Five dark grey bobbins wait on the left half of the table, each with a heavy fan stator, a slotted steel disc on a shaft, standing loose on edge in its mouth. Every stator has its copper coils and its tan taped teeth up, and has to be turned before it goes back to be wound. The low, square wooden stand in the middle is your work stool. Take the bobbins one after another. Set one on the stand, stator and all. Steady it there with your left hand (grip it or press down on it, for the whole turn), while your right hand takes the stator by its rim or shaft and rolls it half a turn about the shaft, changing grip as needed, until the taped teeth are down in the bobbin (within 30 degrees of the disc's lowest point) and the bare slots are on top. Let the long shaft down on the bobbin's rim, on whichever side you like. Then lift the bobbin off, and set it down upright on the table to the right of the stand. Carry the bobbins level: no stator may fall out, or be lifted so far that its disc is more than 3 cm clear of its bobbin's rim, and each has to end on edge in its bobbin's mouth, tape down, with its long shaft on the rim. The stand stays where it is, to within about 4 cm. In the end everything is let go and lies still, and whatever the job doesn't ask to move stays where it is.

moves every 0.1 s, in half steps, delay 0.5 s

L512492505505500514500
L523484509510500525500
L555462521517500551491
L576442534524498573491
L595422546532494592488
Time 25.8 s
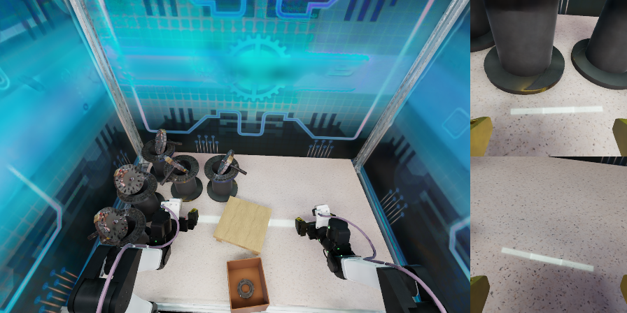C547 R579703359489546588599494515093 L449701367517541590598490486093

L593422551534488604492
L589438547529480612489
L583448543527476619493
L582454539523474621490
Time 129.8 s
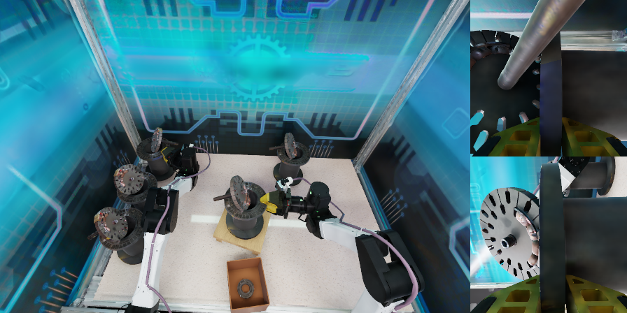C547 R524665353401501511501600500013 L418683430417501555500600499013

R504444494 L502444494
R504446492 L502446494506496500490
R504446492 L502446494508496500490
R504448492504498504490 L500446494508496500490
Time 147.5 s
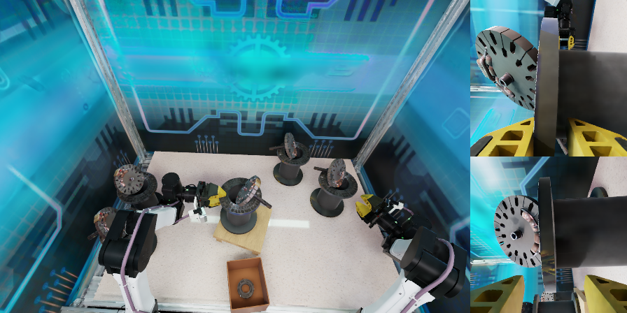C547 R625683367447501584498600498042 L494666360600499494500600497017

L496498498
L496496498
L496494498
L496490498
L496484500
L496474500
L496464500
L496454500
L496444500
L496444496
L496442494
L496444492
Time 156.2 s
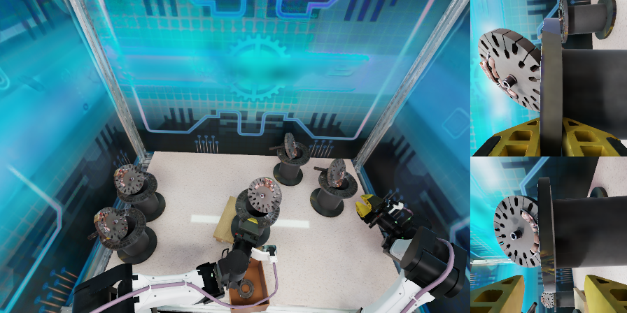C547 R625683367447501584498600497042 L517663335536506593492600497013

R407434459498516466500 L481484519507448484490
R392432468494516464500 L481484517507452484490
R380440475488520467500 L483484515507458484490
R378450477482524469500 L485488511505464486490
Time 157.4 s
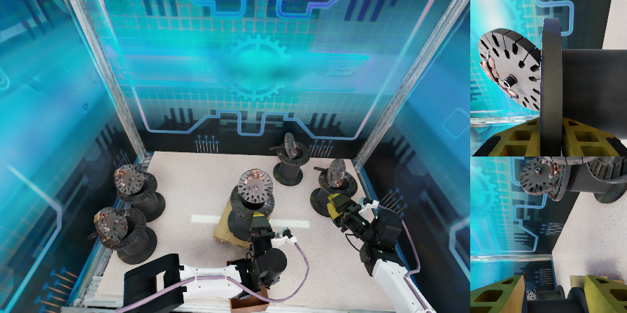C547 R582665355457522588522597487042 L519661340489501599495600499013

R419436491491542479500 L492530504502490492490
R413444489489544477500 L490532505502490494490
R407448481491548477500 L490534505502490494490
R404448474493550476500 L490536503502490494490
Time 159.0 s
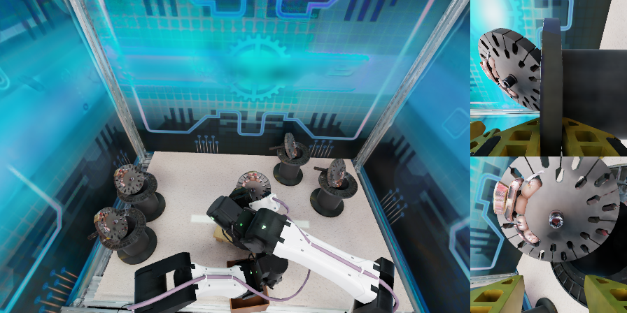C547 R509648346507553585542575450042 L519665340484500599499600500013

R512484493508504492500 L502510500
R510490495506502494500 L502508500
R508492498 L502508500
R504494500 L502508500
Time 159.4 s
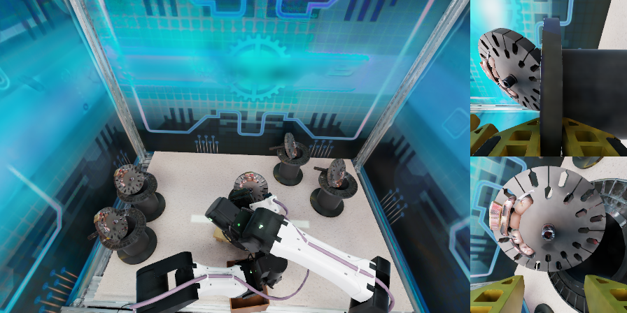C547 R511648346511553584541575448042 L518666341482500598501600501013

R502496498 L502508500
L502508500
L502508500
L502508500
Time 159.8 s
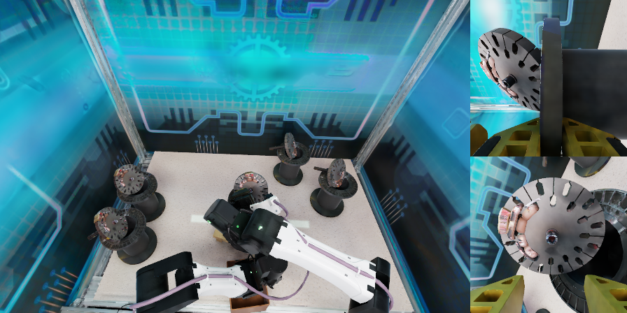C547 R512646345514550586543575450042 L518666341482500598501600500013

R504502508498500504500 L502508500
R507506518496502508500 L502508500
R510514533497506512500 L502508500
R513524545495506516500 L502508500
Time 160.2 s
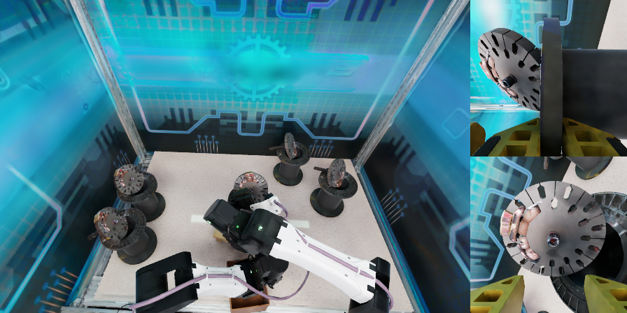C547 R512646345514549586543575450042 L518666341482500598501600500013

R511528551495508520500 L502508500
R503532550495506522500 L500508500
R492526541497502520500 L500506500
R488526533499500518500 L500506498
R487522525499500516500 L500506498
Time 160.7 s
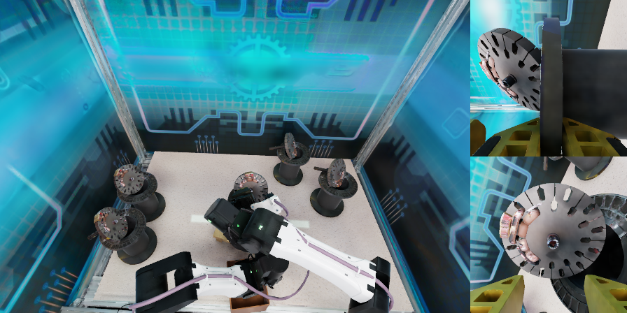C547 R513646346515549586542575449042 L518666341482500598501600500013

R487518521499498512500 L500506498
R489512517499498512500 L500506500
R491512517497498510500 L500506498
R493514514496498508500 L500506498
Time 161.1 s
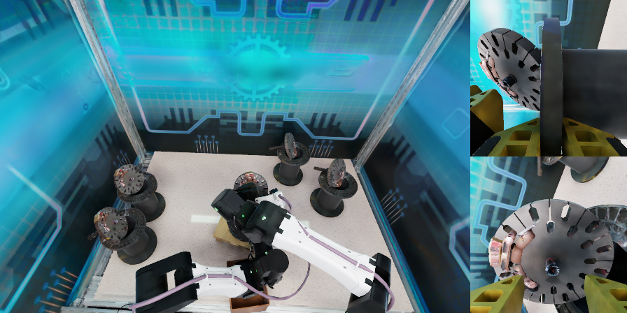C547 R516649352517551584535577447042 L518666341482500598501600500013

R493514514496498508500 L500506500
R493512512498500506500 L500506500
R492510508 L498506500
R494508504 L500506500
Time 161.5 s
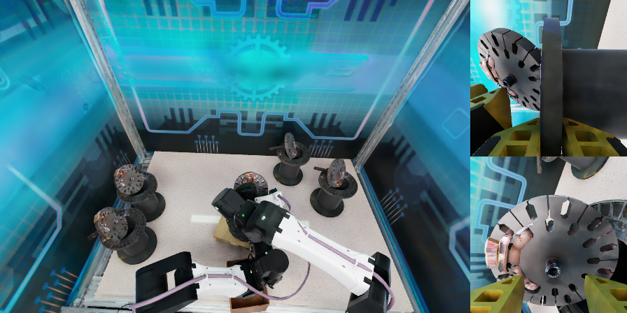C547 R516650353515551585533578447042 L518666341482500598501600500013

R496508502 L500506500
R498508502 L500506500
R500508502 L500506500
R500506502 L498506500
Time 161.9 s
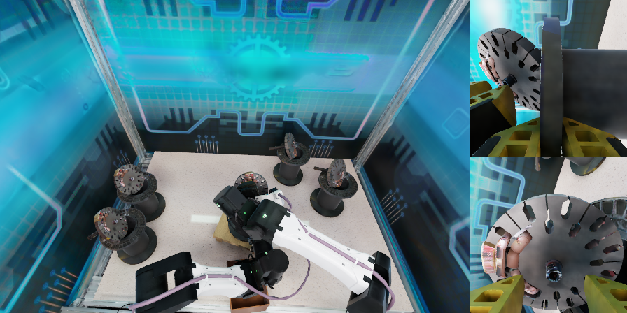C547 R515650354514552584531579446042 L518666341482500598501600500013

L498506500
L500506500
L500504500
L500504500
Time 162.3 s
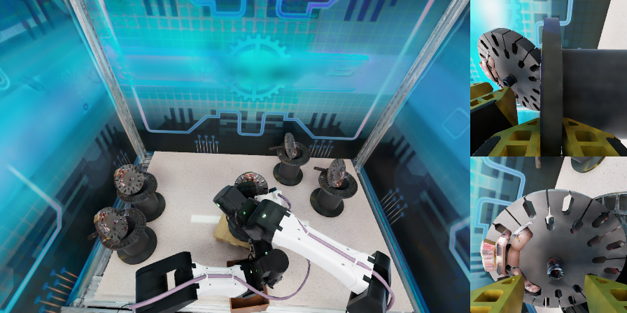C547 R515651354513552584530579446042 L518666341482500598501600500013

R502504506500502504500 L500504500
R503510514500504508500 L500504500
R503512516503506510495 L500504500
R501510516503506512495
R497504512503504512489
R495500510503502512492 L500504500
R496500506501502510490 L500504500
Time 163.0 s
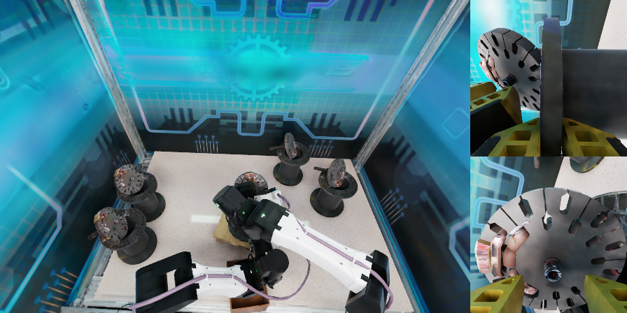C547 R515652355513553584530579446042 L518666341482500598501600500013

R496500502500502508494
R496500500500502506500 L500504500
hold
hold
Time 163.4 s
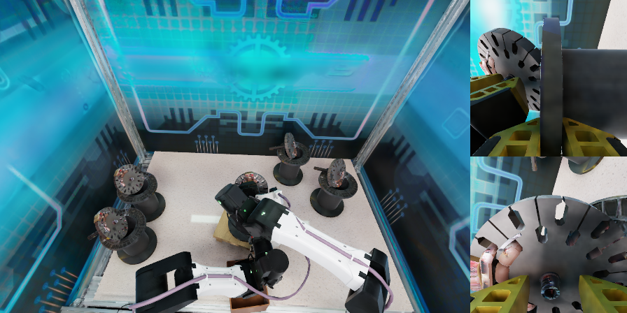C547 R516653357514552584527580446032 L518666341482500598501600500013

hold
R496500500500500502476
R496500500500500502476
R498500500500498500488
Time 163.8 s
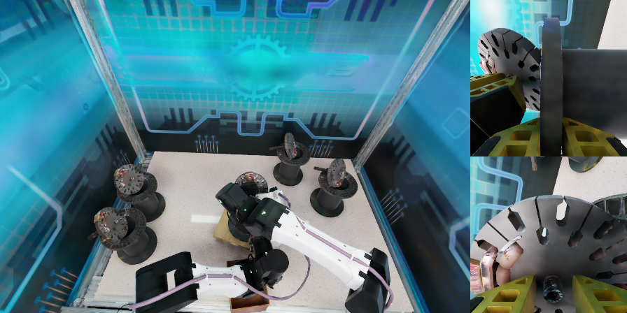C547 R516653358514552584525580446025 L518666341482500598501600500013

R498500500500498500488
R498500500500498500488
R498492494
R495486488504498500490
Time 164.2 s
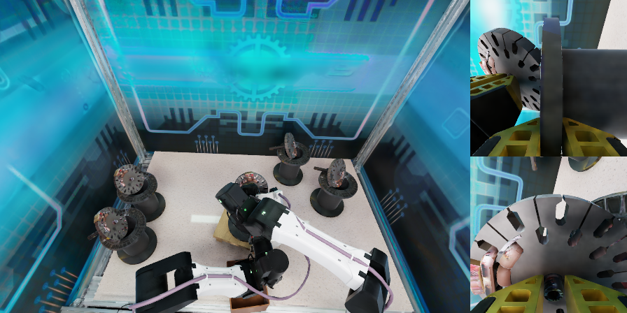C547 R516653358513552584523581446014 L518666341482500598501600500013

R495478480506500500490
R497472476508500500490
R499470476508500500490
R499468476510500497490
R499468476507490480490
R499468476504480462490
R499470476498460428490
R499470478492444402490
R499470478489432378490
R499470478486424367490
R501470478486420359490
R501470478483418353490
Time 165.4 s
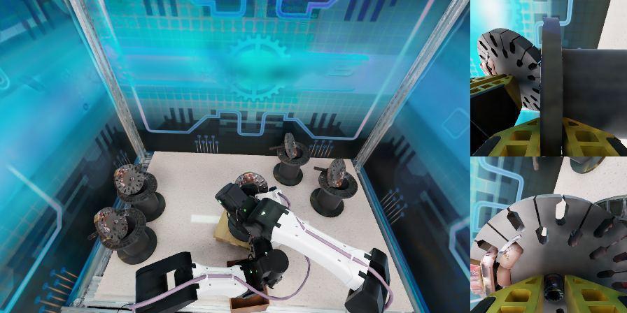C547 R516653358514552584531578447014 L518666341482500598501600500013

R501472478483418351490
R501470478483416351490
R501470480483416351490
R499470480483416351490
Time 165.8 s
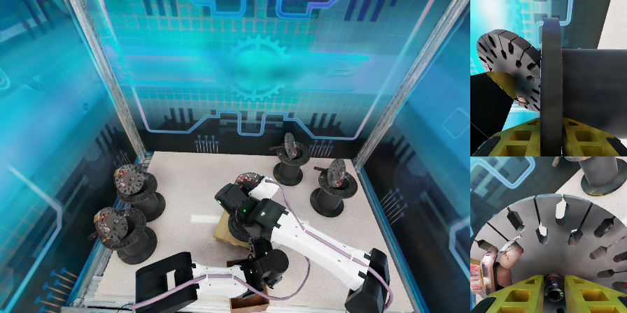C547 R515653358514551585579546459014 L518666341482500598501600500013

R501470480483416351490
R501470482483416351490
R501470482484420359490
R501470482486424365490
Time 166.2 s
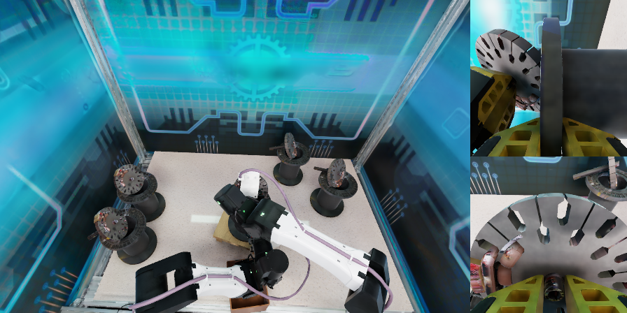C547 R515654357514551585598482494014 L518666340482500598501600500013

R501470482489436386490
R501470482492448406490
R501478484498466438490
R501486486502478462490
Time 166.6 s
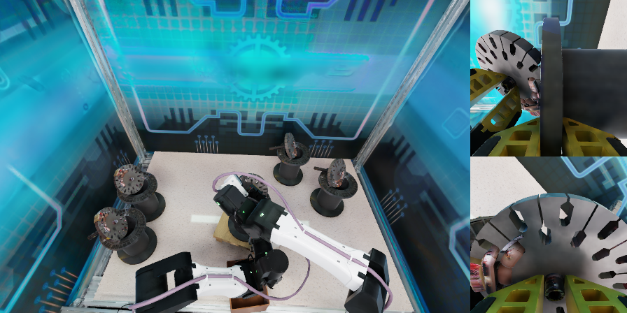C547 R515654356514551585560427534014 L518666340482500598501600500013

R501490488505488478490 L500500500
R501494488505492488490 L500496500
R501496488506494492490 L500494500
R503500488506494492490 L500490500
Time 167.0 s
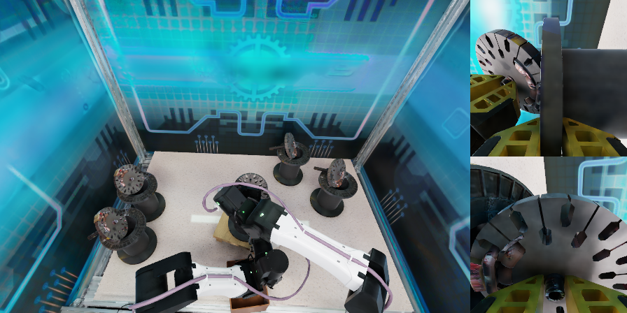C547 R516654357515551585505414551014 L518666340482500598501600500013

R501500488504494492490 L500490500
R503500490502494492490 L500490500
R503500490500496492490 L500490500
R503500490500496492490 L500490500
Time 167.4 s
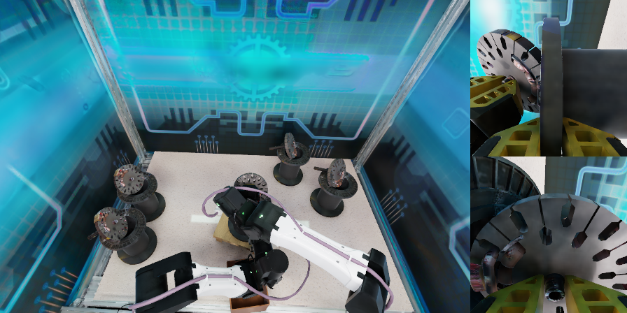C547 R516654357515549586494413550014 L518666340482500598501600500013

R503500490500496492490 L500492500
R503500490500496492490 L500492500
R503500490500496492490 L500492500
R503500490498496494490 L500492500
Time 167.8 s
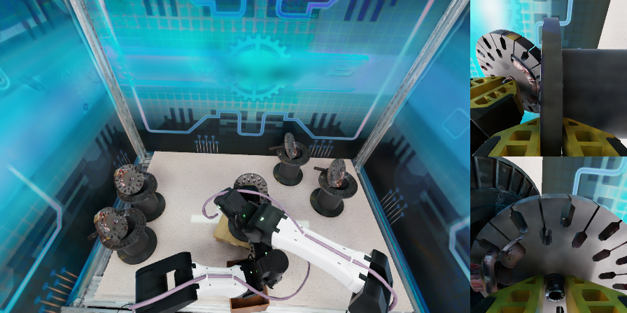C547 R516654357515547587494412548014 L518666340482500598501600500013

R504500492498498494490 L500492500
R504500492 L500492500
R504500492 L500492500
R504500492 L500492500
